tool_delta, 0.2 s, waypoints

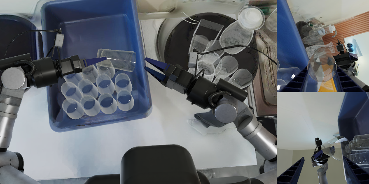R 30 988 309, -83 1 55, 0 100 -3, 84. L -119 1008 334, 91 19 36, 29 -92 -25, 52. Camera 1269, 0 98 21, 100 0 0

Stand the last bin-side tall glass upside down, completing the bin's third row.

R512491470500501500501 L505504512517490516459
